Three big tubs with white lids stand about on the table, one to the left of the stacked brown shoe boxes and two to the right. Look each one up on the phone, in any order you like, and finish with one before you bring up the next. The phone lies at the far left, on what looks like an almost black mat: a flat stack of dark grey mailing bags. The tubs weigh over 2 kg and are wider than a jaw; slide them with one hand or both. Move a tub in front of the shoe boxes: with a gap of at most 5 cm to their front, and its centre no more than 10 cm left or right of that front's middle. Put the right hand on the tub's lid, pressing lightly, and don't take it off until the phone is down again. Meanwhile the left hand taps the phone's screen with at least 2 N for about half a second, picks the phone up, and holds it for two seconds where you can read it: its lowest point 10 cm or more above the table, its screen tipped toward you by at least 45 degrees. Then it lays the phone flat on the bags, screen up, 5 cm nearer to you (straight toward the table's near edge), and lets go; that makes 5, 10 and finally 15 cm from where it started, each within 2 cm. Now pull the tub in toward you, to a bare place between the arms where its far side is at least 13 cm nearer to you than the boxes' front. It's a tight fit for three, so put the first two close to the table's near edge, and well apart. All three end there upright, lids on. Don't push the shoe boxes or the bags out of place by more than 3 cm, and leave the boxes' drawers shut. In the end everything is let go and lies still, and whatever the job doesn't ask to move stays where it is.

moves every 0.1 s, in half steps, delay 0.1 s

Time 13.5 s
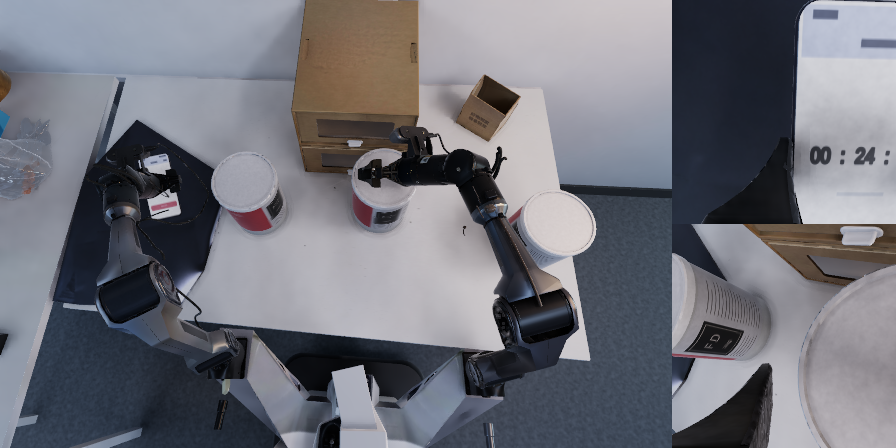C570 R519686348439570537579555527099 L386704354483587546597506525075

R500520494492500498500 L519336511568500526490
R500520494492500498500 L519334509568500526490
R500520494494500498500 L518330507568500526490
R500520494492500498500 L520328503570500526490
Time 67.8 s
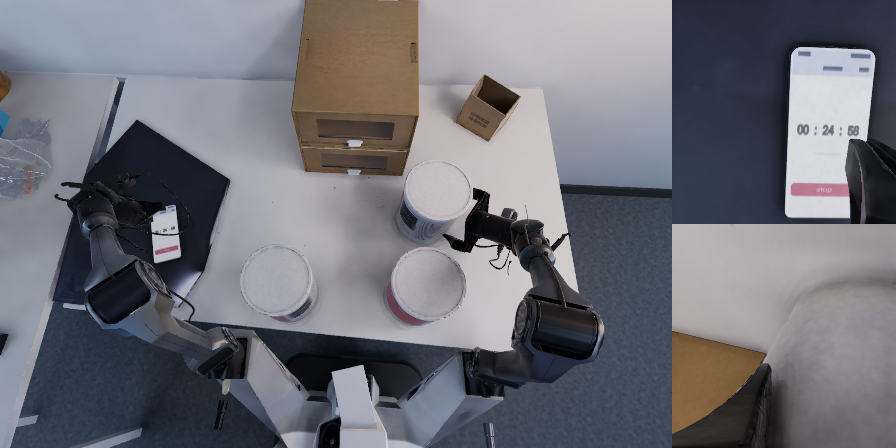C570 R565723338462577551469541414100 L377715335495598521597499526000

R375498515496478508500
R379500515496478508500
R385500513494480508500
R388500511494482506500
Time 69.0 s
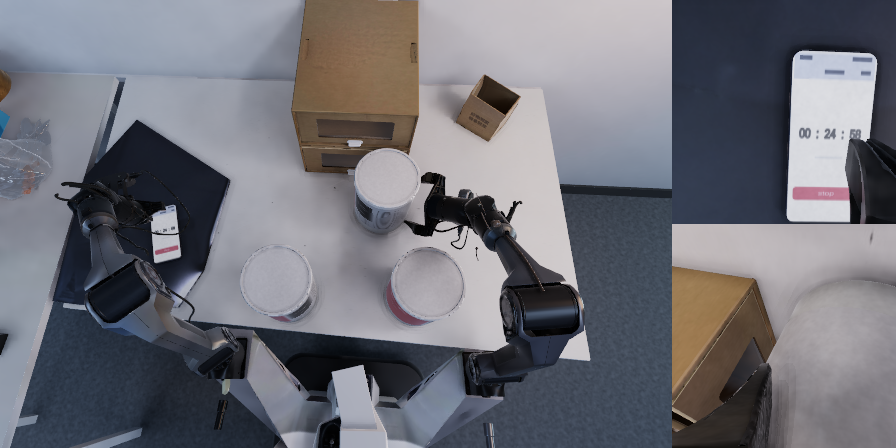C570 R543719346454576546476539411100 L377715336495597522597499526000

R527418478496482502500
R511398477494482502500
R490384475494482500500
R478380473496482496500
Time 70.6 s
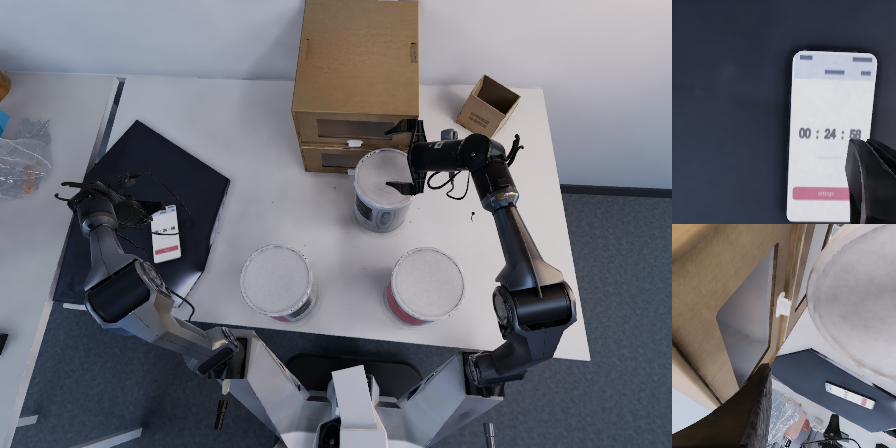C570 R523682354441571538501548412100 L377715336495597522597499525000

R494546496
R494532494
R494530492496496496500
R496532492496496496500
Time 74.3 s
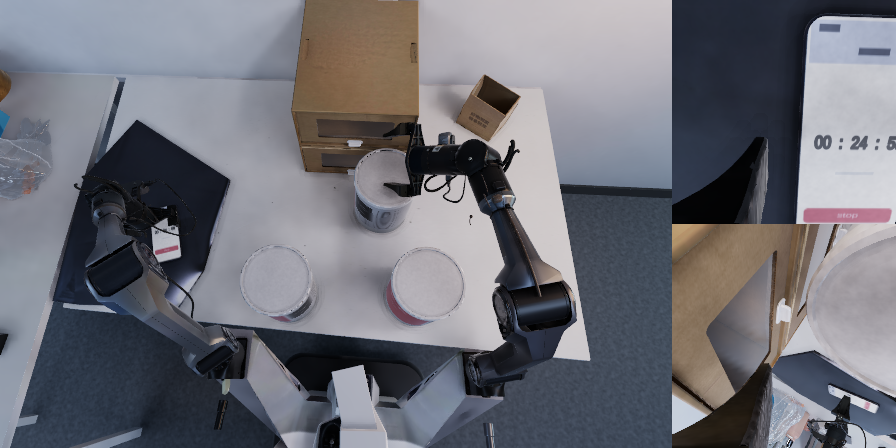C570 R523684355440569540500550413100 L377731334499600504597500524099

R498528492492496496500 L502532500
R500528492492496496500 L502520500
R500528492492496496500 L502512500
R500528492494496496500 L504508498500500500465
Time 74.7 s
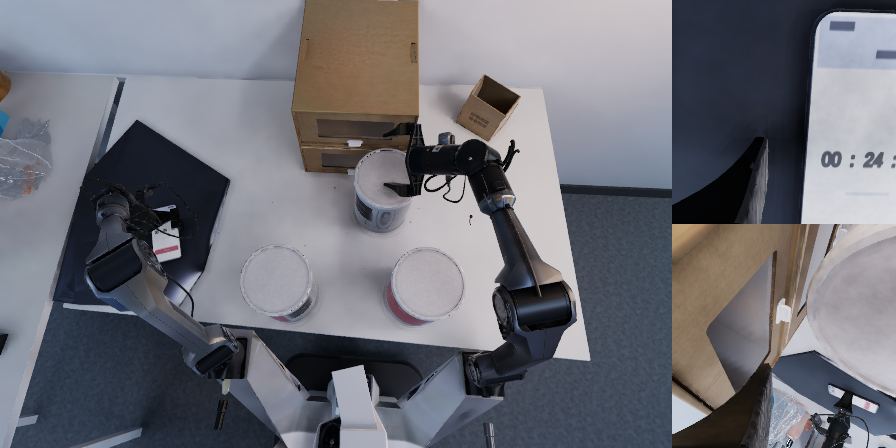C570 R523684355440569540500550413100 L377735334499600504597500525099

R498528492494496496500 L504506498500500500465
R500530492492496494500 L504506498500500500479
R500530492492496494500 L502504498500500500491
R500528492492498496500 L502504498500500500491
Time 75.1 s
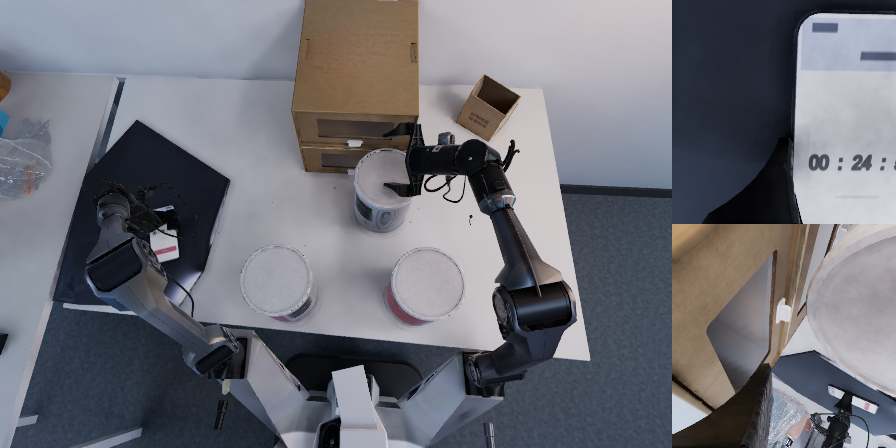C570 R523684355440569540500550413100 L377735334499600504597500524075

R500528492492498496500 L502504498500500500491
R500528492492496496500 L502490498
R500528492492496496500 L502474498
R500528492492498496500 L504448502504500502490
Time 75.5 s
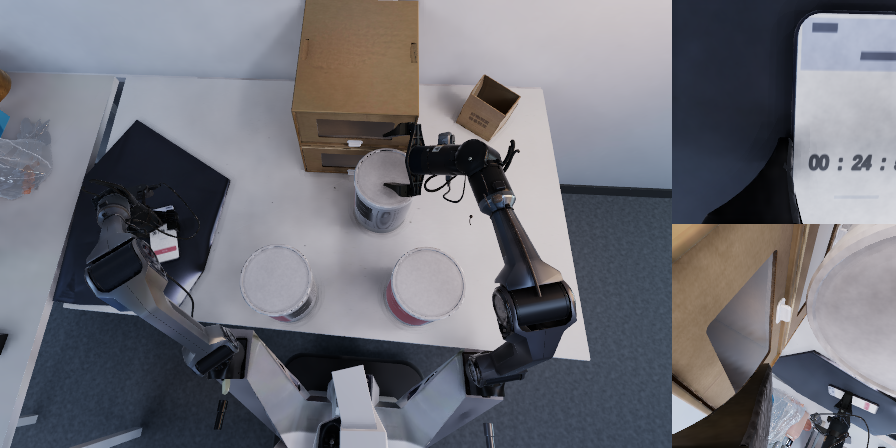C570 R523684355440569540500550413100 L377735334499600504597500524075

R500528492492496496500 L506420506510500503490
R500528492492496496500 L511394519525500511490
R500528492492496496500 L518380533537500516490
R500528492492496496500 L525372543547500517490
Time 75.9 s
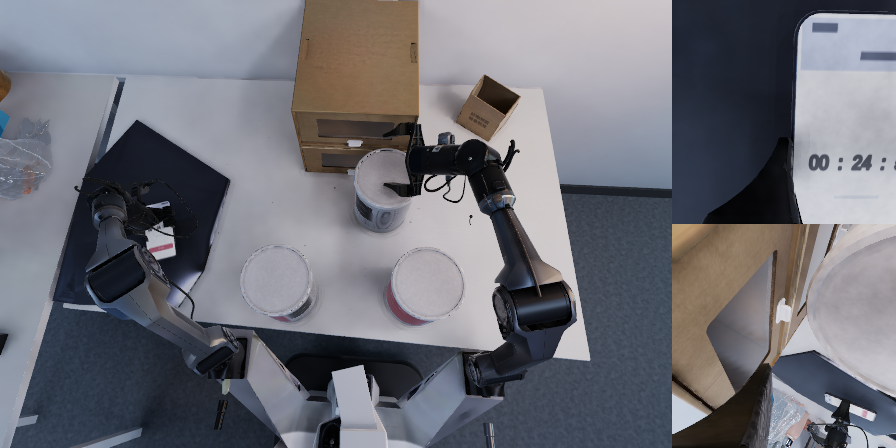C570 R523684355440569540500550413100 L378726334496599510597502524075

R500530492492496494500 L527372549555500521490
R500530492492496494500 L527370552559498521490
R500528492492496496500 L527368554561498522490
R500528492492498496500 L525364555561498522490
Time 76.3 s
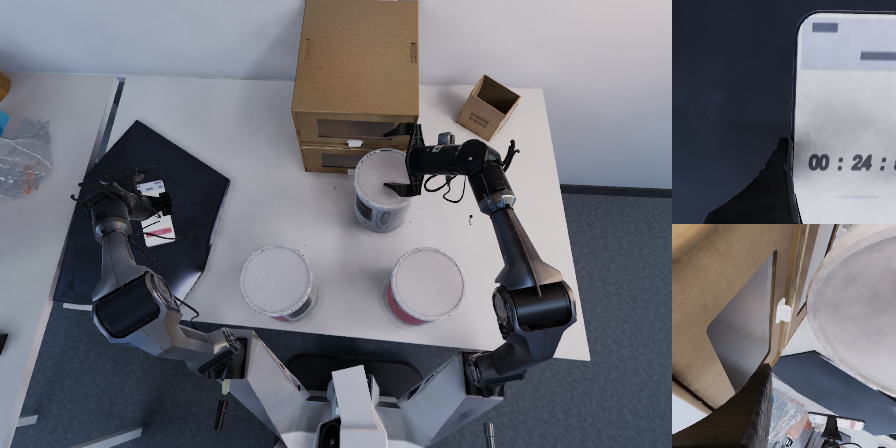C570 R523684355440569540500550413100 L383709340485592536597506524075

R500528492492496496500 L525362553561498522490
R500528492492496496500 L523360551564498524490
R500528492492496496500 L525358551564498524490
R500528492492496496500 L525354549566498524490
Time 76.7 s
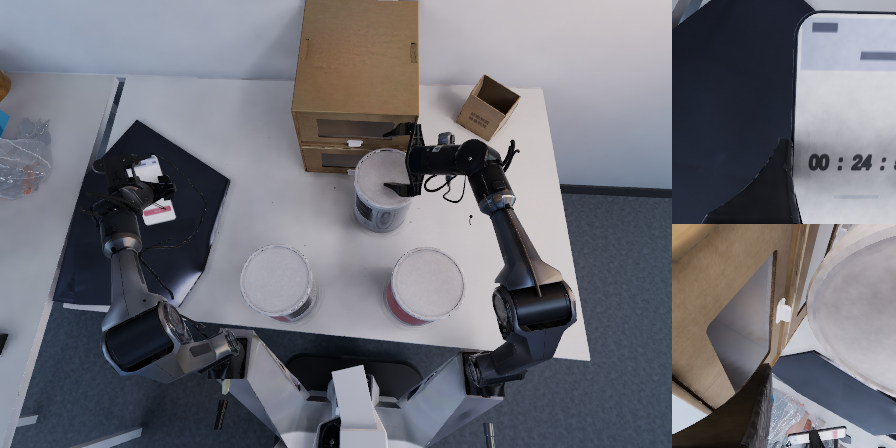C570 R523684355440569540500550413100 L388692348475575561596510527075

R500528492492496496500 L525350547566500524490
R500530492492496496500 L516384531547500517490
R498530492492496496500 L507420518529500510490
R498530492492496494500 L500450508516500505490
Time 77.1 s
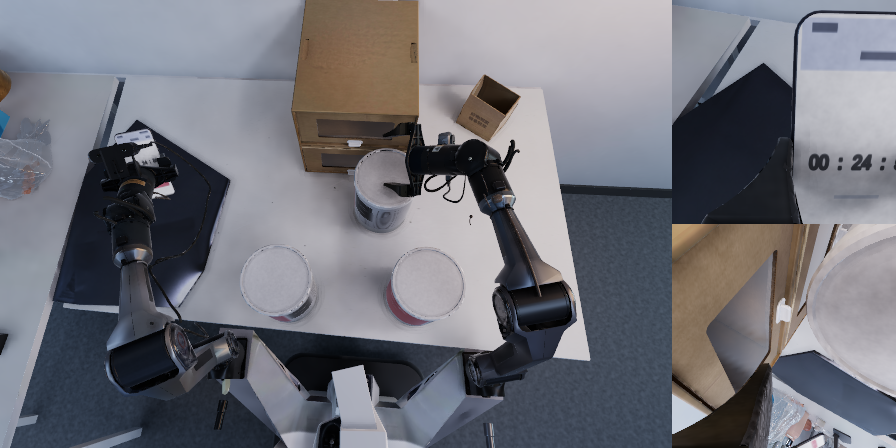C570 R523684355440569540500550413100 L391677354469554578595512529075

R498528492492496494500 L498458504512500505490
R500528492492496496500 L498458504512500505490
R500528492492498496500 L498458504512500505490
R500528492492498496500 L498462504510500503490
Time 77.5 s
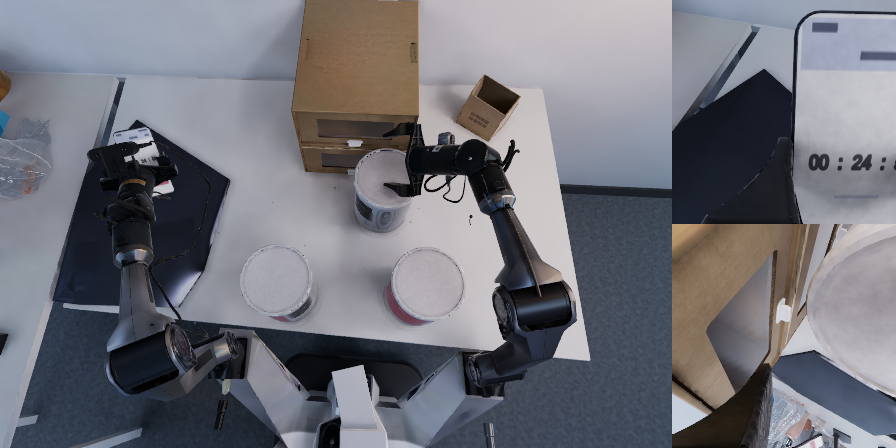C570 R523684355440569540500550413100 L391675354469553579595512530075

R500528492492496496500 L498470504508500504490
R500528492492496496500 L500480502506500502490
R500528492492498496500 L500492502
R500528492492496496500 L500498500
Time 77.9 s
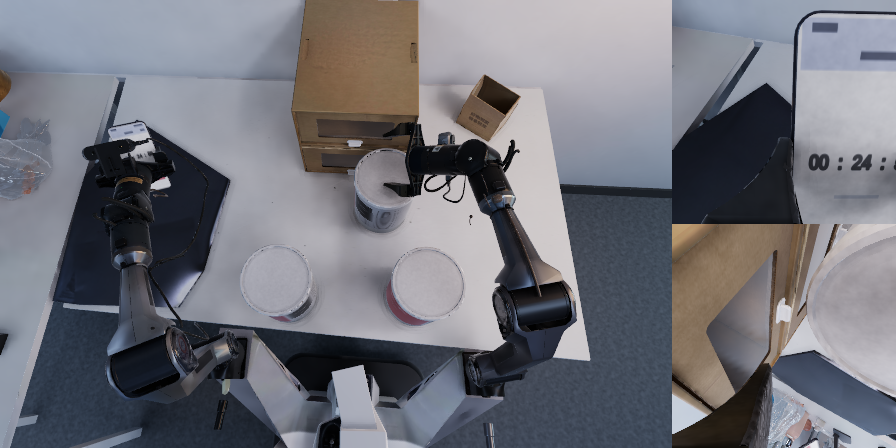C570 R523684355440569540500550413100 L391671355468549581595512530075

R500528492492496496500
R500528492492496496500
R500530492492496496500
R500528492492496496500
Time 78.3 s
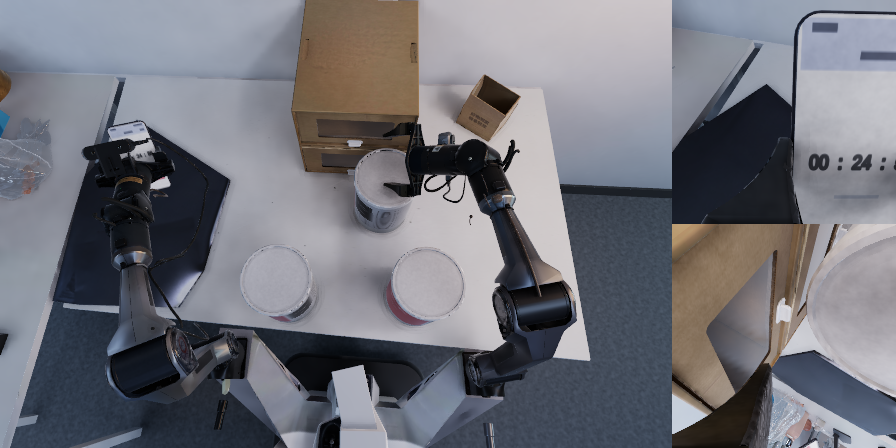C570 R523684355440569540500550413100 L391671355468549581595512530075

R500530492492496494500
R498530492492496494500
R500528492492496496500
R500528492492498496500
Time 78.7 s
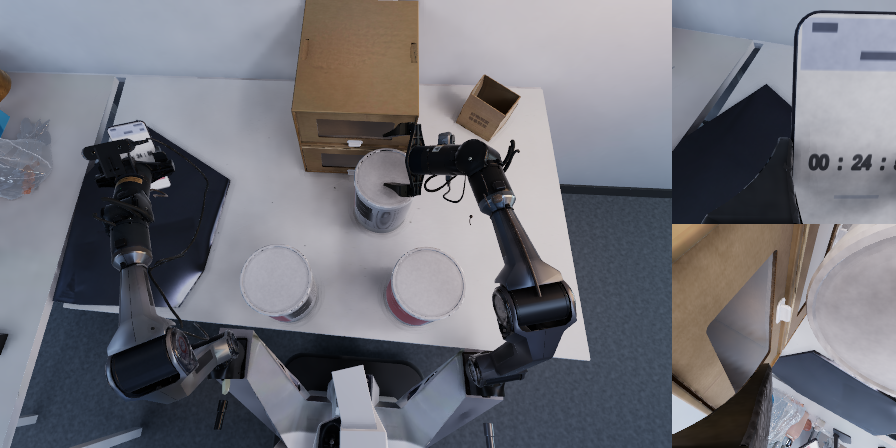C570 R523684355440569540500550413100 L391671355468549581595512530075

R500528492492498496500
R500528492492496496500
R500528492492496496500
R500528492492496496500
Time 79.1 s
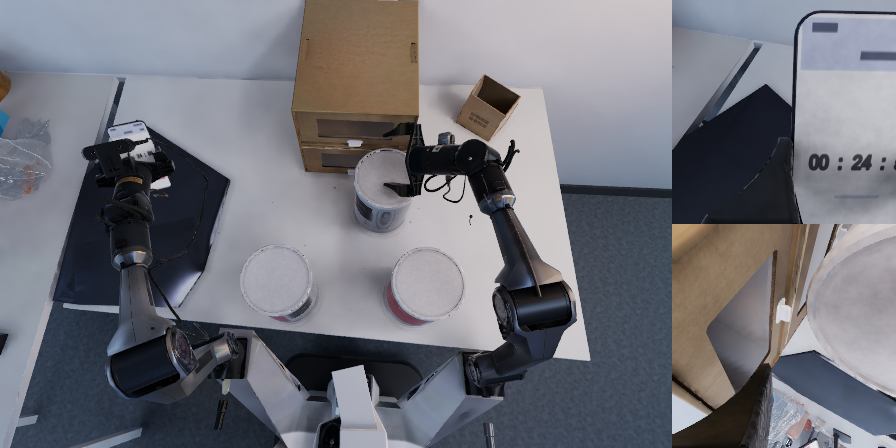C570 R523684355440569540500550413100 L391671355468549581595512530075

R500528492492496496500
R500528492492496496500
R500528492492496494500
R498530492492496494500
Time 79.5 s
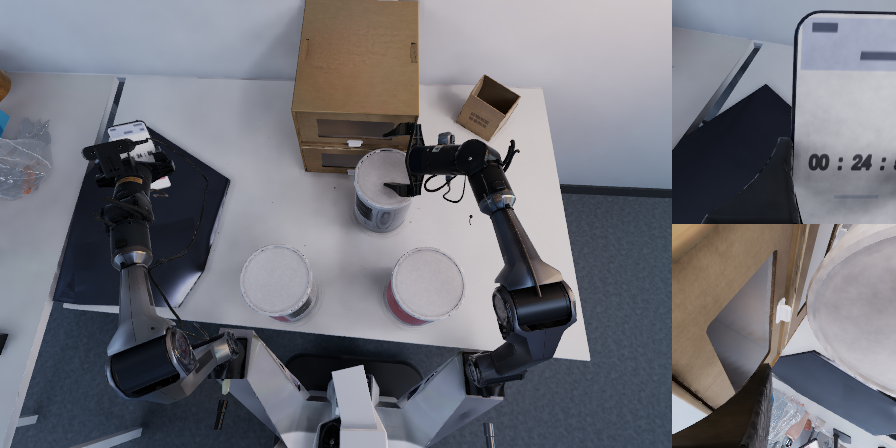C570 R523684355440569540500550413100 L391671355468549581595512530075

R498528492492496496500
R500528492492498496500
R500528492492498496500 L495522486488500497490
R500528492492496496500 L488544475478498493490
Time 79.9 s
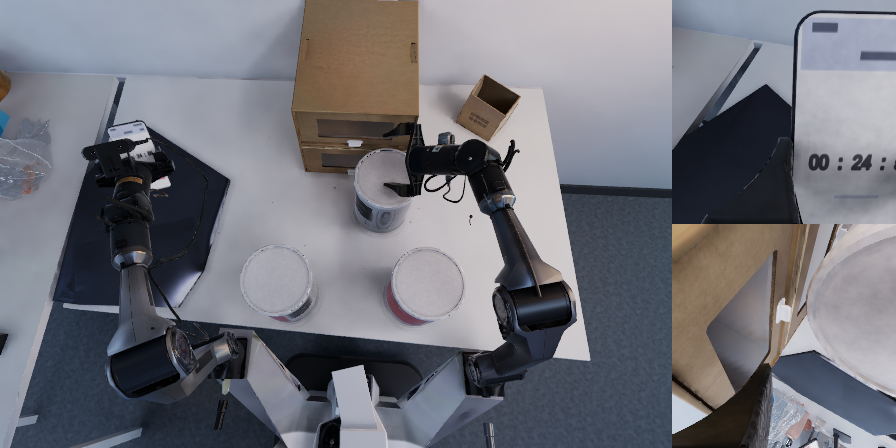C570 R523684355440569540500550413100 L391671355468549581595512530075

R500528492492498496500 L483580453461500486490
R500528492492498496500 L478606437449500479490
R500528492492496496500 L480624429442500475490
R500528492492496496500 L482634427438502474490
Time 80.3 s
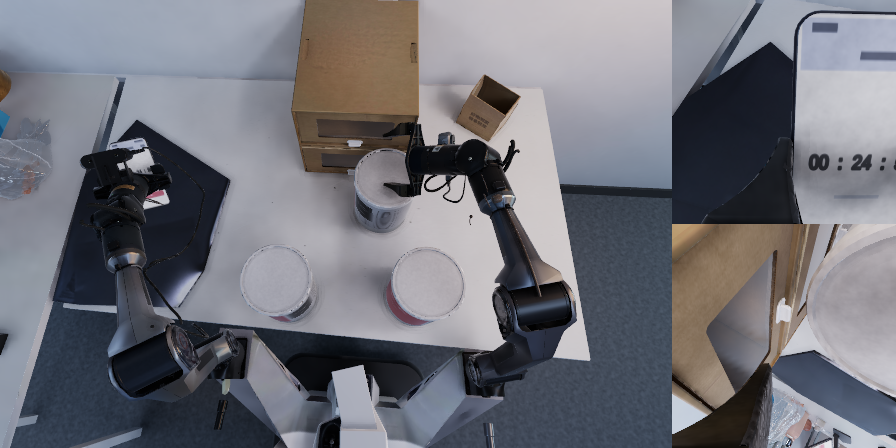C570 R523684355440569540500550413100 L388681347471564571595511529075

R500528492492496496500 L482636425438502474490
R500528492492496496500 L483636421436502472490
R500526492492498496500 L485634419436500472490
R500524494494498496500 L485632419436500472490
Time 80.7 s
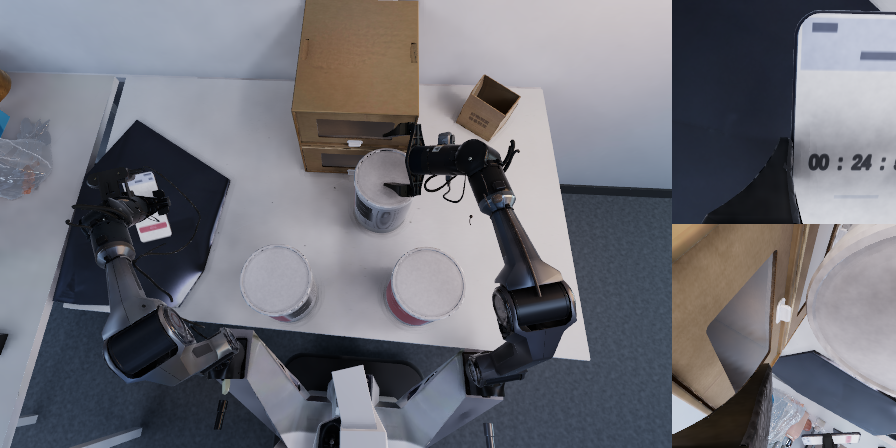C570 R523684355440569540500550413100 L384699336481586547596507526075

R500524494494498496500 L483626419438502474490
R500524494494498496500 L483622417438502476490
R500526494494498496500 L488612427449502479490
R500526494494498496500 L494604438457502481490
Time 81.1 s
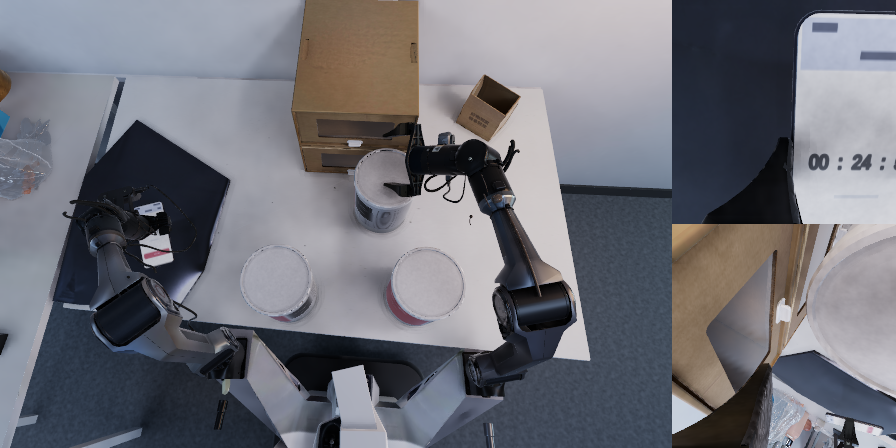C570 R523684355440569540500550413099 L380718326492598520597502526075

R500524494494498496500 L499588456471502486490
R500524494494498496500 L506576468479502489490
R500526494494498496500 L508564473486502493490
R500526494494498496500 L511558477488502495490
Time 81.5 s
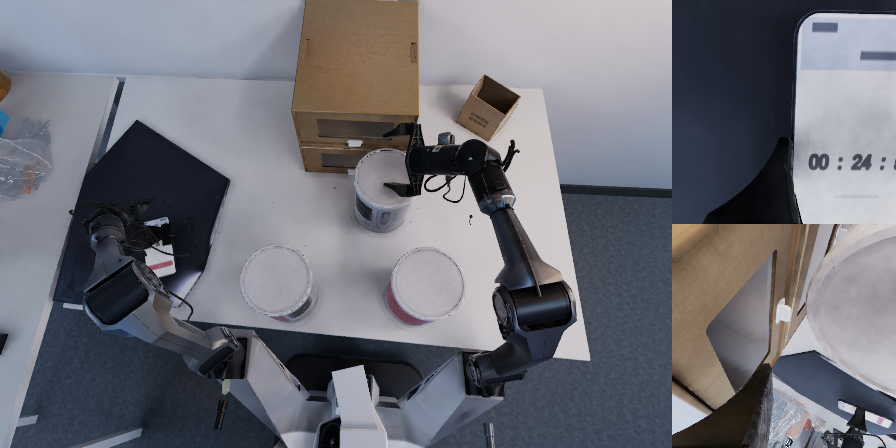C570 R523684355440569540500550413099 L379729322497600509597501525075

R500526494494498496500 L513544477490502495490
R500526494494498496500 L513530477490502495490
R500526494494498496500 L513522477490502493526
R500524494494498496500 L515520477488502493526
